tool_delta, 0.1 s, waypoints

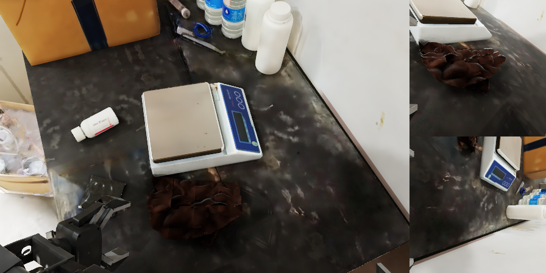R 319 607 134, -28 57 77, 94 -1 35, 107. L -141 654 186, 59 62 51, -7 67 -74, 89. Camera 742, 0 87 49, 100 0 0

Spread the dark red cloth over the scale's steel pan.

L530519510514496506500
